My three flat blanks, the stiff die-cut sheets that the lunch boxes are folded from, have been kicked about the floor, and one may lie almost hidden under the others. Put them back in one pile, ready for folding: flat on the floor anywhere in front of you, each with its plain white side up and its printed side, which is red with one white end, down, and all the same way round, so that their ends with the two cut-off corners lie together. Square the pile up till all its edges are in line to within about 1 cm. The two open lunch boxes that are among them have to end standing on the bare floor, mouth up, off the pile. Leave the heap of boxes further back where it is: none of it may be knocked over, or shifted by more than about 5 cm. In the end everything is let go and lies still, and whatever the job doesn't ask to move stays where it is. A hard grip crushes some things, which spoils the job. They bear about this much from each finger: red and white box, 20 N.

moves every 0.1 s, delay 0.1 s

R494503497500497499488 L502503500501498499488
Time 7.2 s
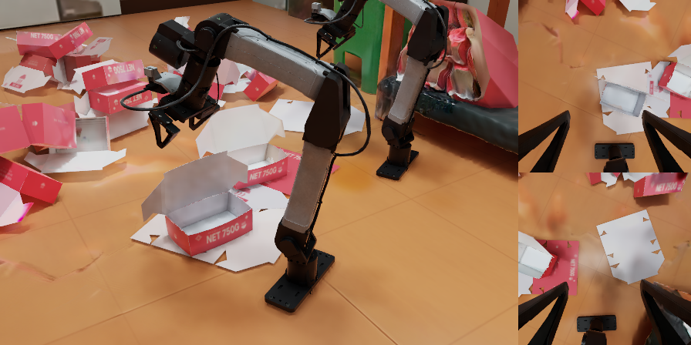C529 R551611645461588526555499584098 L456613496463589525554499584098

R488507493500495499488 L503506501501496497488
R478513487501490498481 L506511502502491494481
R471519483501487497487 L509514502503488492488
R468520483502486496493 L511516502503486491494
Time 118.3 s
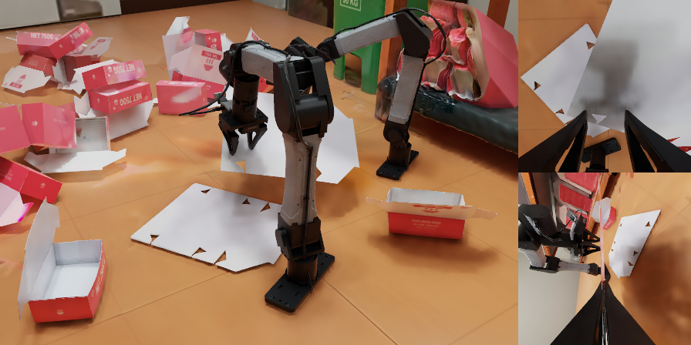C529 R515628586447525419484591539001 L487641536490598516584499554058

R461494477500510508500 L486466466508484504507
R467488483501509509500 L490470472507487504500
R465491486500513508500 L492469471508487504514
R464499484498517505500 L492467470508486505514
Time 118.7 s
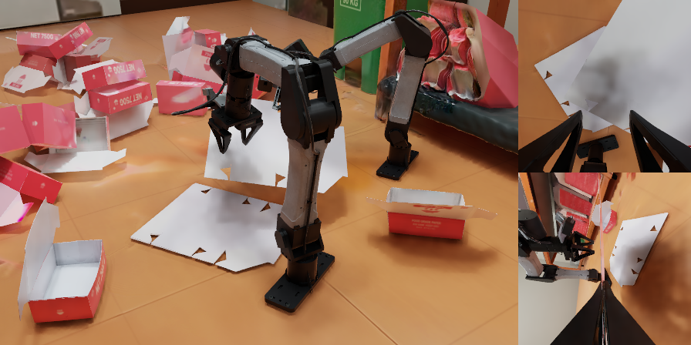C529 R508630579443524422484590540001 L483635529487597519577498564071

R463507479496519502500 L490462465509484506508
R467509475495520500500 L491457462511482507513
R469506478495522500500 L492455461511482508513
R473502482495522501500 L494457464510483508507
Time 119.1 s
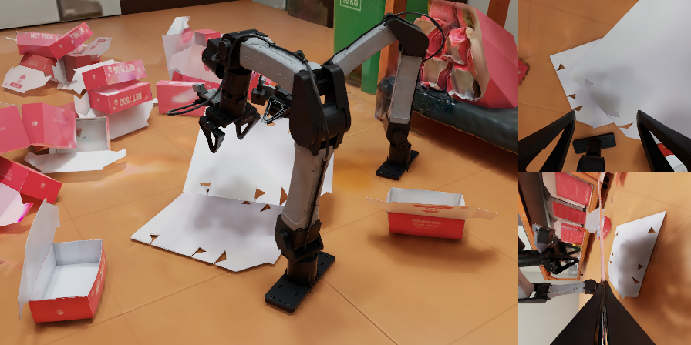C529 R501639568436528429497592539001 L478627519480595522565496576090

R478503485496522500500 L497462469509485507500
R482503490496521500500 L500469475507488506500
R486502493497519501500 L501473478506490506500
R487500495497517502500 L501475481506492506500
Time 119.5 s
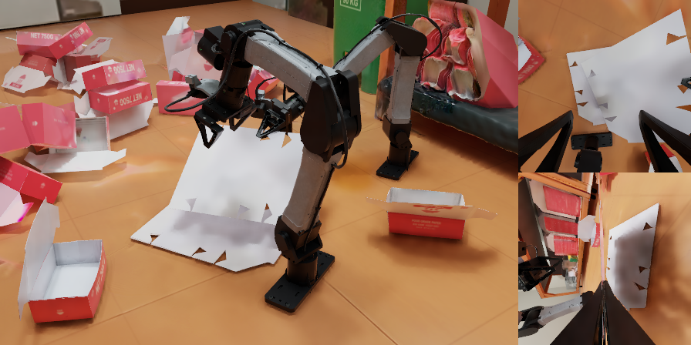C529 R498645561429533438510592538001 L477621513475594524556494583090

R488497498497515503500 L501476483506493506500
R490495499497513504500 L502479486505494506500
R491493500498511505500 L503481489505496505500
R492493499498510505500 L503482491505497505500
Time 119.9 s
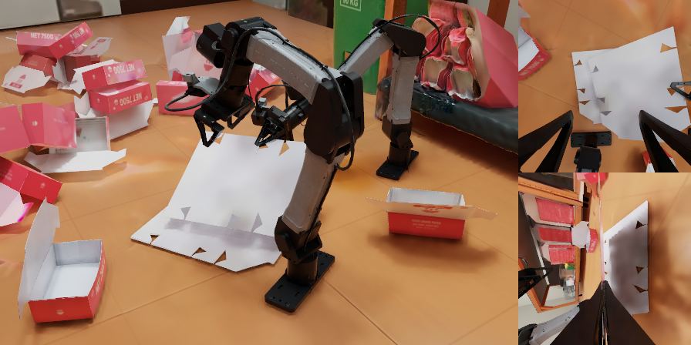C529 R498649559425537445518591536001 L476619510473593524552493585090

R493493498498509505500 L503482491505497505500
R494493498498509505500 L503482492505497506500
R494494498498509505500 L503482492505497506500
R493491500498507506500 L503482492505497506500
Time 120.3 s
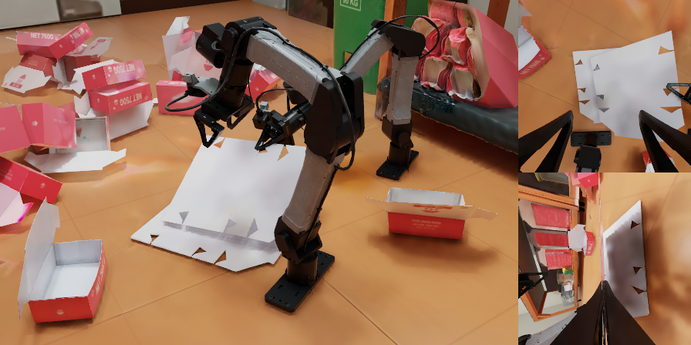C529 R498652558424539449522590536001 L476619510473593524552493585090

R493488501498506507500 L503482492505498505500
R493485502497505508500 L502485493504498505500
R493484501497505508500 L501491495502499503500
R494484501497504508500 L500498499
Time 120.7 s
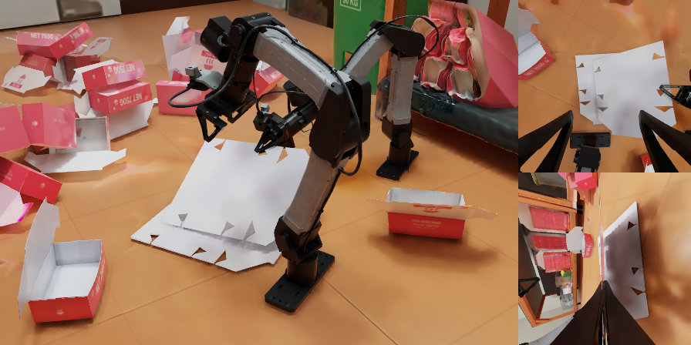C529 R497652558423540451523590536001 L477614508468590528551492586090

R494484500497504508500 L499501501
R495485500498503507500 L499501501
R495486499498502506500 L499502501
R496488500499501505500 L499501501
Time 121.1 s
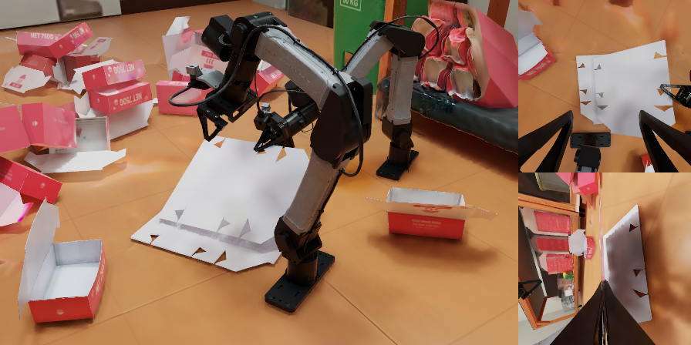C529 R496651558420537452521591534001 L477614508468591527550492586090

R498491500499500504500
R499494500
R500497500
hold
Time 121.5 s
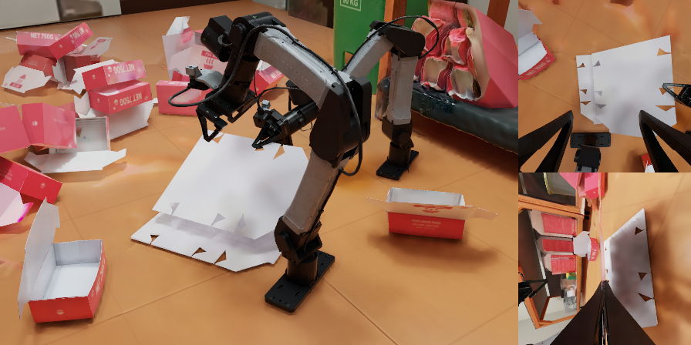C529 R496649558418533453518592534001 L477615508468591527550492586090

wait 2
R498501495
R495503491499500500500
R487506479497499501500
R479510471496499501500
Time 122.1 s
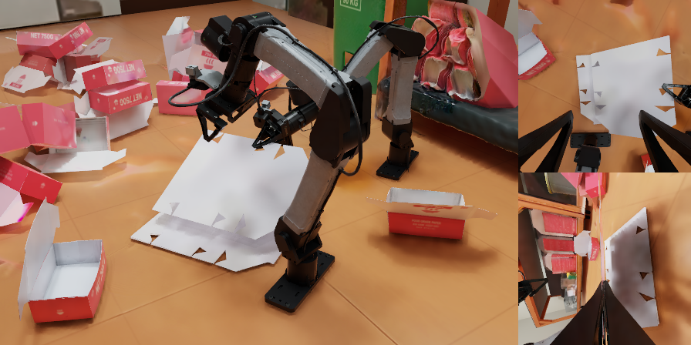C529 R495650556419533451518593533001 L477615508468591527550492586090

R479507475497500502500
R479502479496501503500
R480498483496502505500
R479500483496502504500
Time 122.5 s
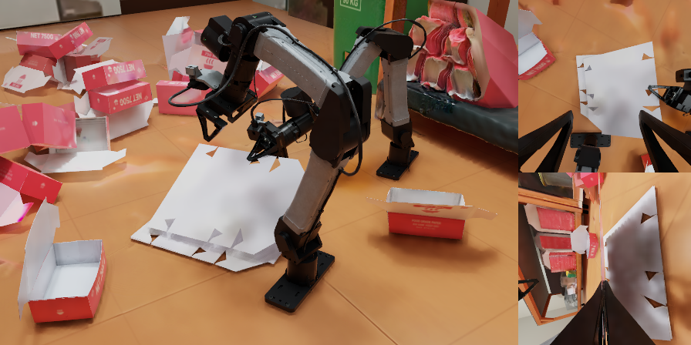C529 R491654548420532449517593531001 L477615508468591527550492586090

R484502486497502503500
R488504491498502502500
R490504495498502503500
R490506496
